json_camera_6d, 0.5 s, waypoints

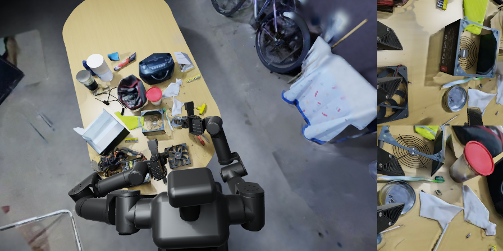R -54 -42 1222, -44 -17 88, 89 -22 40, 47. L -160 152 1131, -3 -21 98, 97 -23 -2, 45. Camera 1251, -1 -32 -95
{"right": {"position": [-0.054, -0.042, 1.222], "rotation": [-0.128, -0.960, -0.250, 0.889, -0.223, 0.400], "gripper": 0.047}, "left": {"position": [-0.160, 0.152, 1.131], "rotation": [-0.227, -0.951, -0.211, 0.973, -0.229, -0.016], "gripper": 0.045}}

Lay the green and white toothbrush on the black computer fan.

{"right": {"position": [-0.106, -0.041, 1.238], "rotation": [-0.150, -0.974, -0.171, 0.877, -0.211, 0.432], "gripper": 0.046}, "left": {"position": [-0.172, 0.226, 1.141], "rotation": [-0.293, -0.953, -0.072, 0.950, -0.299, 0.091], "gripper": 0.045}}
